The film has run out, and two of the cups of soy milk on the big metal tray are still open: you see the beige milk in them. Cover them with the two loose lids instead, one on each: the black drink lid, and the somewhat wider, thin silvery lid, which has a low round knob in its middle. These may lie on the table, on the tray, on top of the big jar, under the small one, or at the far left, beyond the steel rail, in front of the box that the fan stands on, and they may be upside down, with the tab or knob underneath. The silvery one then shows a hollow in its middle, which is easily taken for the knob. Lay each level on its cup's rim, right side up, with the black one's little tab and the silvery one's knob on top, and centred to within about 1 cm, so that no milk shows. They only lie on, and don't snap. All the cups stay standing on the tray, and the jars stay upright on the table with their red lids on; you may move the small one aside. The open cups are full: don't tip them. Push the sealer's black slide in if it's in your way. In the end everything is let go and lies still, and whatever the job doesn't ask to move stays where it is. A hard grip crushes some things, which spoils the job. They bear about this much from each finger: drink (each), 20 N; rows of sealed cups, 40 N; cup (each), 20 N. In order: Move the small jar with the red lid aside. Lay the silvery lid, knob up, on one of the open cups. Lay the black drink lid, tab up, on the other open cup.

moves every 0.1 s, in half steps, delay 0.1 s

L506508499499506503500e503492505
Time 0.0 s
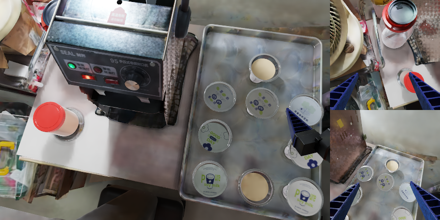C576 R566602280484559579597496523104e559570164 L387604312525583550589501455103e326551232

L519532493497524514500e507470519
L537568480494544525500e518448541
L555602460489562528500e527440561
L568626431482574525500e538446578
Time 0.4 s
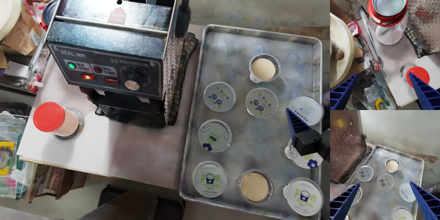C576 R566602280484559579597496523104e559570164 L393613310526587543575510435103e329545238

L570634406478576518500e544462588
L568624391475570508500e546482587
L552598396478556502500e539496572
L532558429486534499500e524504544
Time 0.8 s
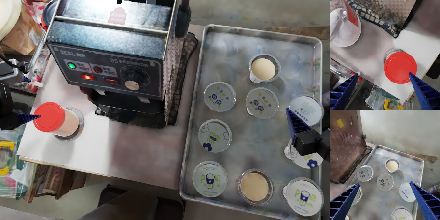C576 R566602280484559579597496523104e559570164 L407638292532594515531505405103e337538254

L511524468493514500500e509504518
L503504493
hold
hold
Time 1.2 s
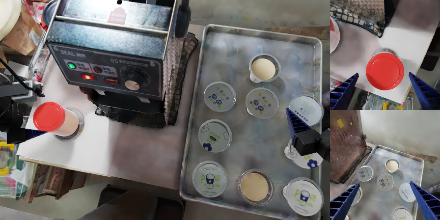C576 R566602280484559579597496523104e559570164 L410643285533594507520500402103e339538259

hold
L502510499
L501522497500498500500
L498526497
L499524498
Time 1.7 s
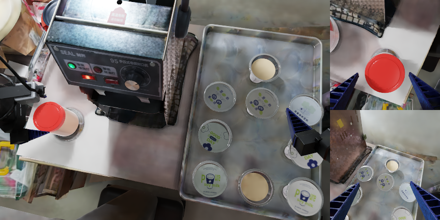C576 R566602280484559579597496523104e559570164 L410646285533594507521500402103e340539260

L500520500
L499518498
L499518498
L498516501
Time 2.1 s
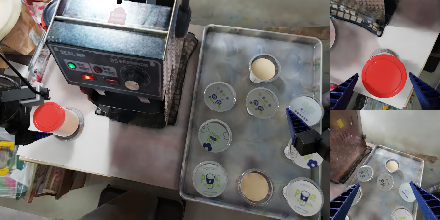C576 R566602280484559579597496523104e559570164 L410649285533594507521500402103e342540262

L498514501
L498508501500500500494
L499504498500500500494
L500500500500500500488
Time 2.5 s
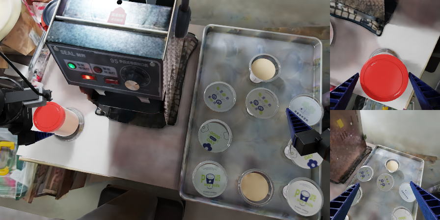C576 R566602280484559579597496523104e559570164 L410652285533594507521500402100e342540264

L500500500500500500488
L500500500500500500488
L500500500500500500488
L500500500500500500488
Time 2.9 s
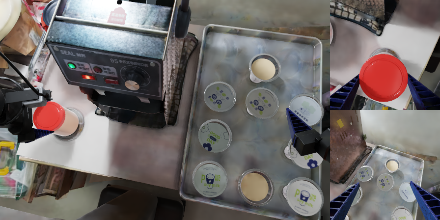C576 R566602280484559579597496523104e559570164 L410652285533594507521500402088e342540264

L500500500500500500494
L500500500500500500494
L500476500500500500494
L500452500500500500504
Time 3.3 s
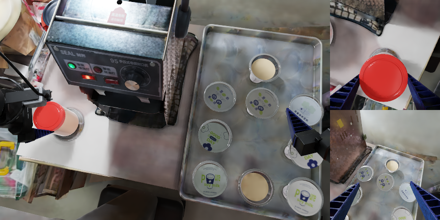C576 R566602280484559579597496523104e559570164 L409651285533594507522499402088e342540263

L505464504
L504488502
hold
hold
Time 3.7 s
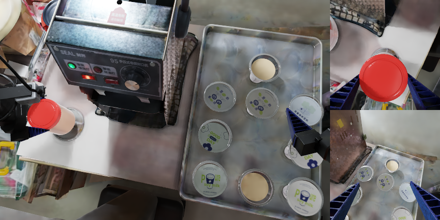C576 R566602280484559579597496523104e559570164 L410646285533594507522500402088e340539260

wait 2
L501500509501498502500e503500505
L497502534502492503500e508504514
L495506566503484505500e513512525
L498508585503476505500e518520534
L506508595501472502500e520528537
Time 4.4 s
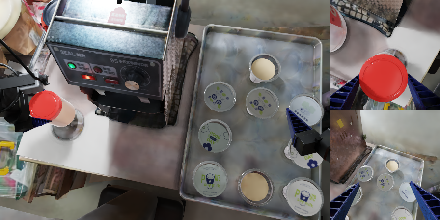C576 R566602280484559579597496523104e559570164 L409646294530595511529502404088e342541264

L514506592501470497500e519534535
L517506583500470496500e516536530
L516506561499474494500e512534523
L509504539498482497500e506522513
